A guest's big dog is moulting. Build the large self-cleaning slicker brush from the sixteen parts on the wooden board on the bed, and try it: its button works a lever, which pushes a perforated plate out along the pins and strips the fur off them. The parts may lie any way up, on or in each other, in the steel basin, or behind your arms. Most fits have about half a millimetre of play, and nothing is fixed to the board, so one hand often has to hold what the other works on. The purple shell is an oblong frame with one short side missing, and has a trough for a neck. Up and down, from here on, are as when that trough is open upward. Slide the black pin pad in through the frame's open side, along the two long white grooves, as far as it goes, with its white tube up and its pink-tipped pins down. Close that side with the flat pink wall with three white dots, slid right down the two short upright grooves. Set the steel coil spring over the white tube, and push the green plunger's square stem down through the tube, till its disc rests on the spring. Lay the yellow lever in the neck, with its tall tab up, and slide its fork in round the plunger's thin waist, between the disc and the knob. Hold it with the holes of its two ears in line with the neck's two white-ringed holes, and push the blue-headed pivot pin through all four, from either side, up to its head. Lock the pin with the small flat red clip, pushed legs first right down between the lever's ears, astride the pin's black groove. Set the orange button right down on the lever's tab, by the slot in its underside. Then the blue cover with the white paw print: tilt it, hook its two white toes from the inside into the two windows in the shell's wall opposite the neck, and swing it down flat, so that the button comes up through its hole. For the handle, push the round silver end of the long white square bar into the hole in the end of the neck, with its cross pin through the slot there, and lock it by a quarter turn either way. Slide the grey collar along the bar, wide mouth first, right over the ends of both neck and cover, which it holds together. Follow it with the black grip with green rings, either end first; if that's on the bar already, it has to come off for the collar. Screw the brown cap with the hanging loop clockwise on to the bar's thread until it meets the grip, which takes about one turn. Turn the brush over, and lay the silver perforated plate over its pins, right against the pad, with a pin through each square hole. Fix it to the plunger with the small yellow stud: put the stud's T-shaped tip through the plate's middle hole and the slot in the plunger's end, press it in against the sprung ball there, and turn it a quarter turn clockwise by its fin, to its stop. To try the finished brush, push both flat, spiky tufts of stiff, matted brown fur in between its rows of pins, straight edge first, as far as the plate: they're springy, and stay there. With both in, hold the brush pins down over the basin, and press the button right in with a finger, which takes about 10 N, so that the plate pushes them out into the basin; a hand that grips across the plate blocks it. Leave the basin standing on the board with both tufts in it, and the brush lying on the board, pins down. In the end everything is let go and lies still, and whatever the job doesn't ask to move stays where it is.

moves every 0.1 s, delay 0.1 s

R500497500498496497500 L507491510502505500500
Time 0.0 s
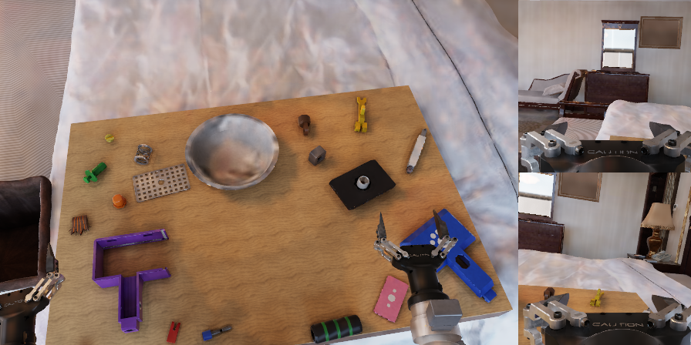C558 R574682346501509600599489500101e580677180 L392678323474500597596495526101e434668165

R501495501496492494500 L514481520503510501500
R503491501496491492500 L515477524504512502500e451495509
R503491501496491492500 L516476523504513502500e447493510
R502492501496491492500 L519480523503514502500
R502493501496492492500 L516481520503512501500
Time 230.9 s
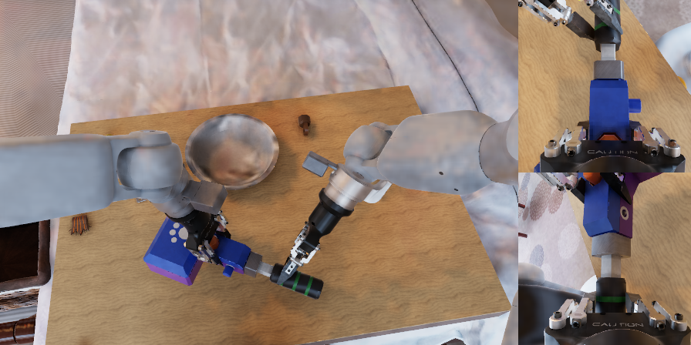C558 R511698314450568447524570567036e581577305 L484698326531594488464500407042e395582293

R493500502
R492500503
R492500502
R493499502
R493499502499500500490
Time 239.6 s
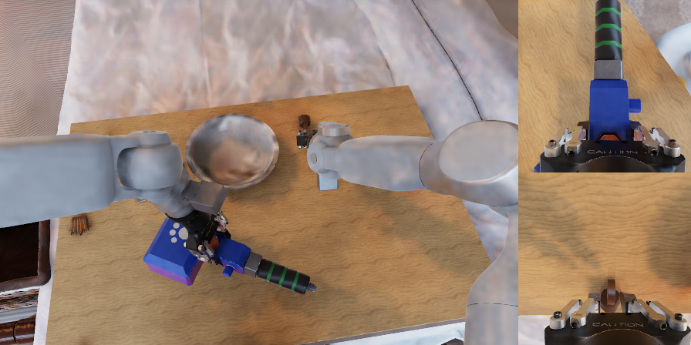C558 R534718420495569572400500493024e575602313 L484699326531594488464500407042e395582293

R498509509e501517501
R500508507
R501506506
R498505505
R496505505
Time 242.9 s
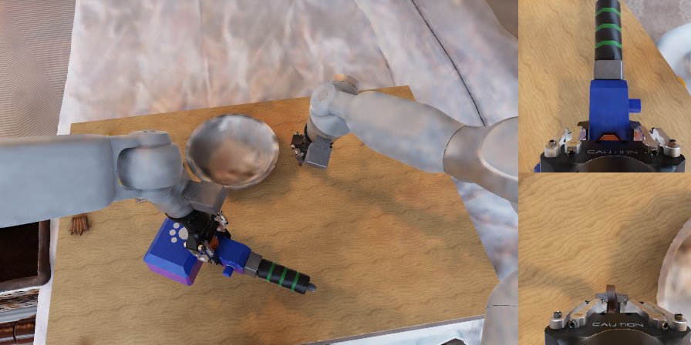C558 R527715391487597522406481529010e584600310 L484699326531594488464500407042e395582293

R496496472485508507491
R496497472485509507491
R496498471484509507491
R496498472484508507491
R496497472484508507491
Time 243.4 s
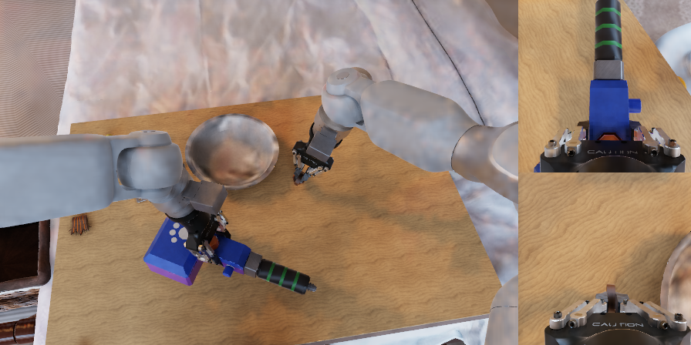C558 R524713375476597495415481548010e586602310 L484699326531594488464500407042e395582293

R496498472484508507491
R496498472485508507491
R496499471485508507491
R496498471484509507491e511517496
R496498471484509507491e511517495
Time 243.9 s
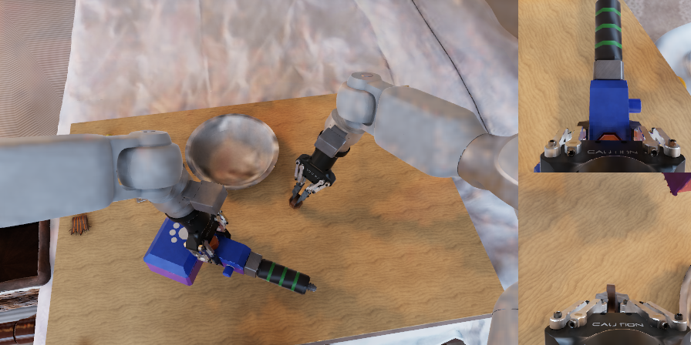C558 R521712359461588472425487565010e590607308 L484699326531594488464500407042e395582293

R496499471484509507491
R497499472485508506491
R497500476487507505491
R498499482490505504491
R498504486493503503491
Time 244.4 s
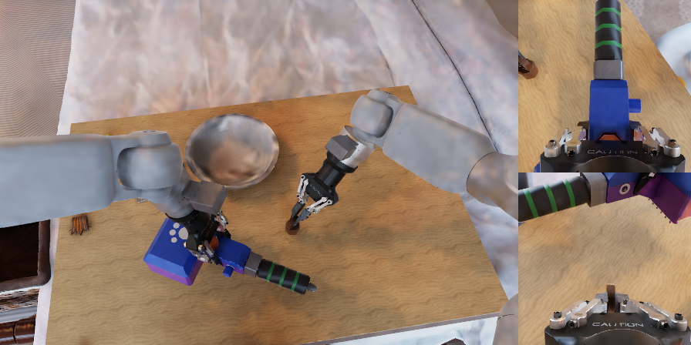C558 R519711346448575458434497575010e594613307 L484699326531594488464500407042e395582293

R498507491495503502491e498502501
R499507492495503502491e496501502
R501505496497501501491
R500505499
R499507500
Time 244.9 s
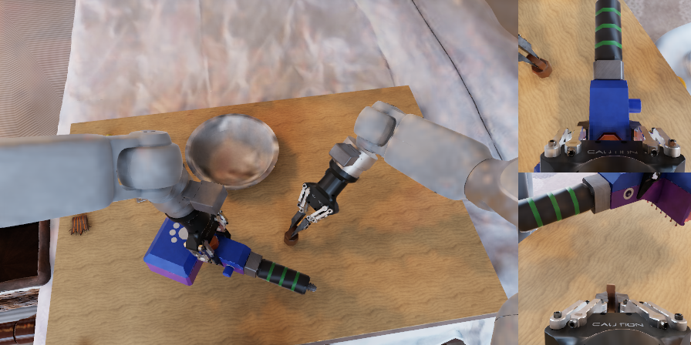C558 R518714343445570455437500577010e593615307 L484699326531594488464500407042e395582293

R499507500
R500507500
R500505500e496497502
R500504500e496495502
hold
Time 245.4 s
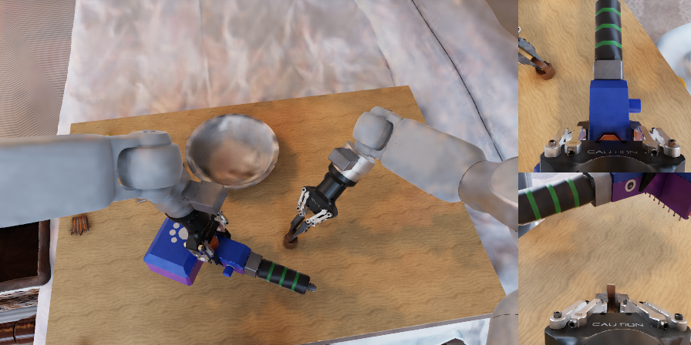C558 R518716342445570454437500577010e592616307 L484699326531594488464500407042e395582293

hold
hold
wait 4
R500500500500500500514
R500500500500500500513
R500500500500500500511
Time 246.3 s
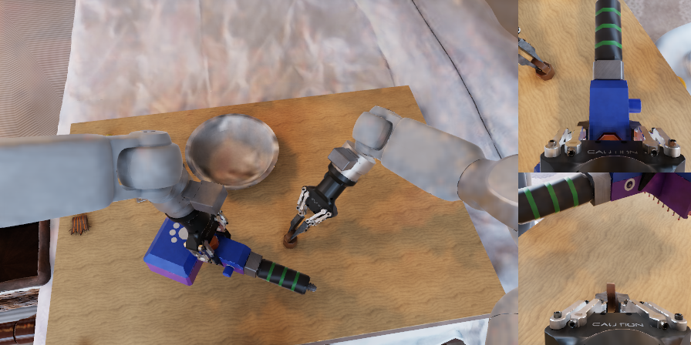C558 R518717343445570455437500578019e591615308 L484699326531594488464500407042e395582293

hold
hold
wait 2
R507490506501499499500 L492493510498500494490
R514481512502498499500 L483487520496500488490
R514479515 L479489525497498490490
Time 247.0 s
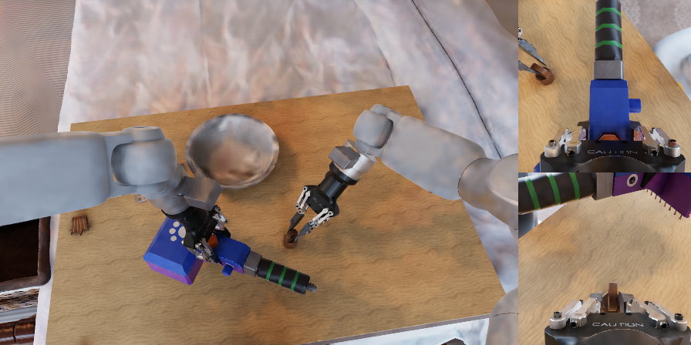C558 R521713344447571454435500576022e591614308 L482695329539591484463500407042e392583291

R509488509505497498500 L479489524496498490490
R504495503508493496500 L481486523495500488490
R500495500507493497500 L481488525497498490490
R498496499506493497540 L483488524497498490490
R499499498507492496540 L484487520496499489490
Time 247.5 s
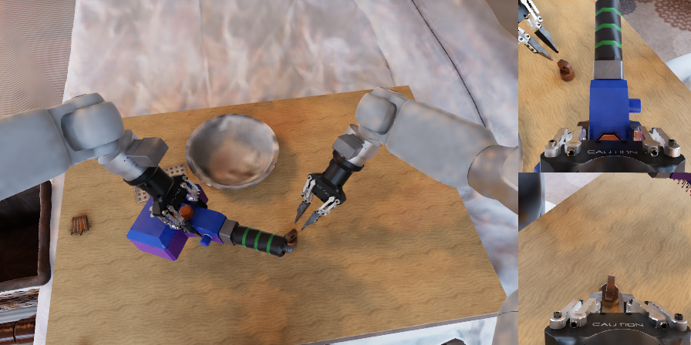C558 R524710347455579458429496570032e592608307 L474689339555580478463500407042e386589288

R497499498506493497533 L484490521497498491490
R498498498504495498514 L489493515498499494490
R499499498506493497505 L492494511498500495490
R498500498508491496500 L494493510498500495490
R496498497507492497500 L495495509499499496490
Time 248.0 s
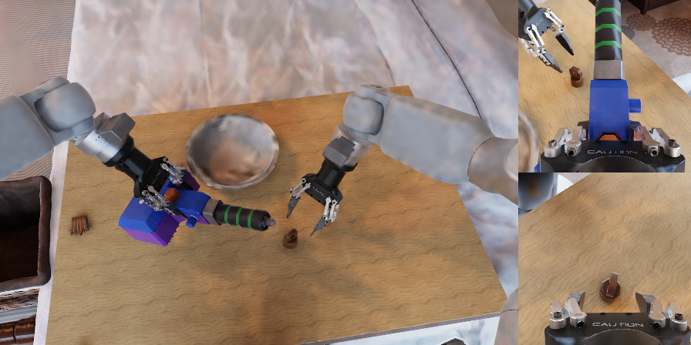C558 R523711347465586463420493560065e591602308 L468685346564572474463500407042e386594289

R497499497508491496500 L498497505
R498500497510489494500
R496499495511488494500
R496498495511488494500e502490497 Le503494501
R496499495511488494500e502492498 Le503493502
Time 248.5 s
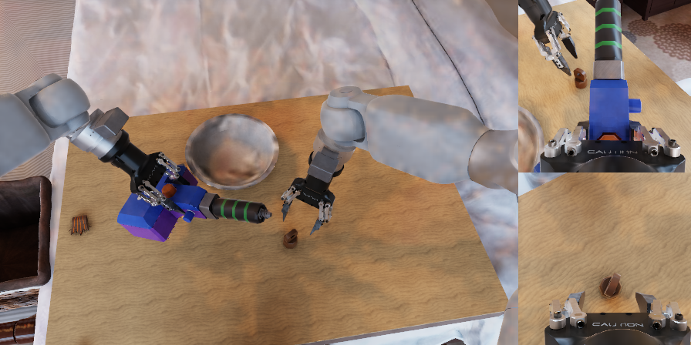C558 R523711346481595475410493542065e589595307 L467685347566571474464500407042e386595290

R494498495511488495500
R496498495511487494500
R496499495511487494500
R496500495511488494500
R497500495510488494500
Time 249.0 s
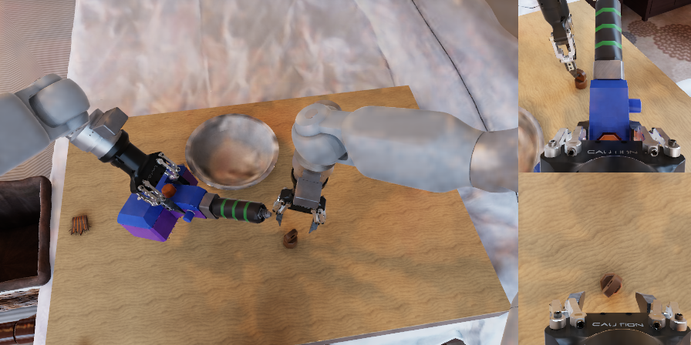C558 R521711346496600493402497521065e588590307 L467685347566571475464500407042e387593290

R497499495507491496500
R497500496505494498500
R500500498502497499500 Le503494502
R500500498 Le503495502
hold
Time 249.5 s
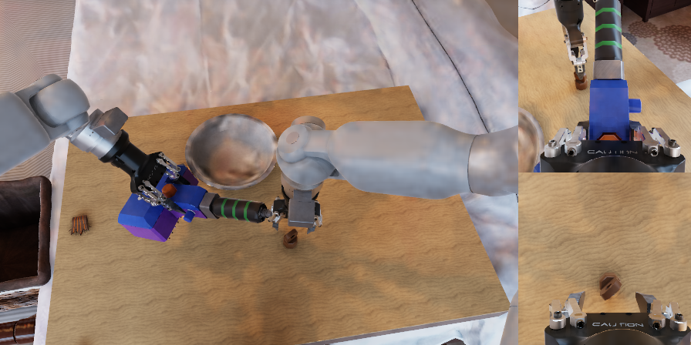C558 R520711344500600501401500511065e587587307 L467684347566571475464500407042e387592290

hold
hold
hold
hold
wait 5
R499511499500500500480
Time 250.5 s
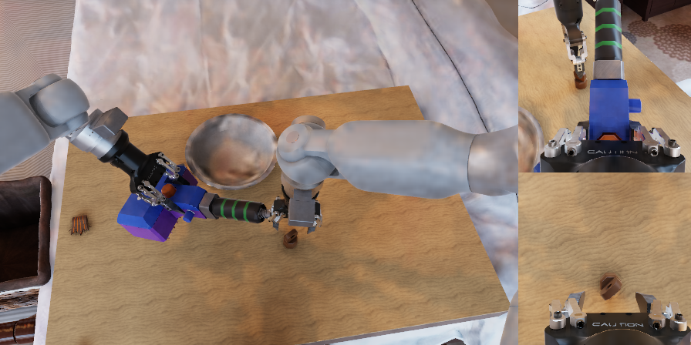C558 R520711345500600500401500511065e586588307 L467685347566571475464500407042e387592290

R499520499500500500480
R499518498499500500486
R499514499
R498514500
R500514499
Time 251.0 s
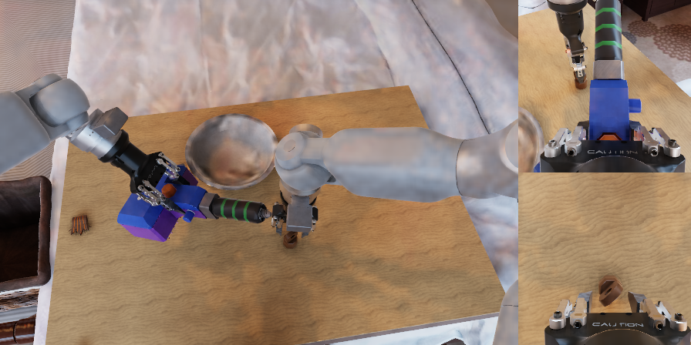C558 R520718344500600500401500511046e585591308 L467685347566571475464500407042e387592290

R500511499
R499509500
R499509500
R500509500
R500508500
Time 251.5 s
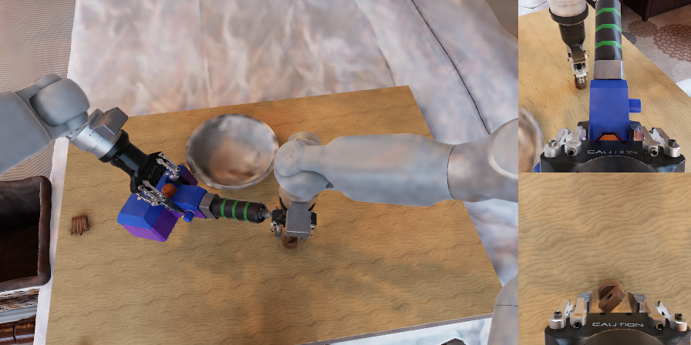C558 R520723344500600500401500511046e584594309 L467685347566571475464500407042e387592290

R499506499
R499505500
R499503500
R500502500
R500501500500501500472
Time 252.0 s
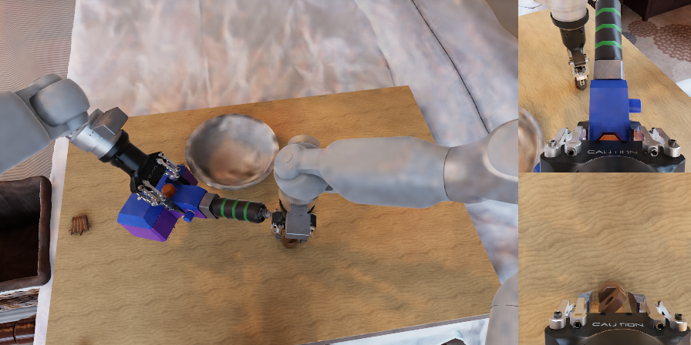C558 R520724344500600500401500511046e583595310 L467685347566571475464500407042e387592290

R499501500500501500472
R499501500500500500480
R500501499500500500487
R500501499500500500487
R500501500500500500487
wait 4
R504480499502498501490
R508459498504495502490
